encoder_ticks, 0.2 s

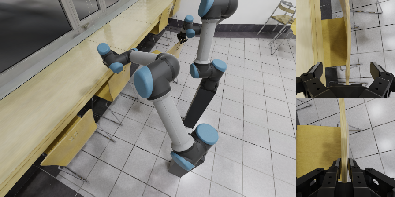R joints -241 -71 118 -155 -89 46, 399 -741 90, 16 -26 -95, -94 26 -23, 15. L joints -206 -47 70 -131 -103 69, 774 7 151, 19 -34 -92, -97 9 -23, 85. Camera 171 672 887, 24 -55 -80, -92 -40 0
-697,1242,3387,289,1036,2570,15,-297,1509,2840,555,880,2836,85

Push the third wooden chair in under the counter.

-689,1263,3354,302,1038,2561,15,-297,1509,2840,555,880,2836,85
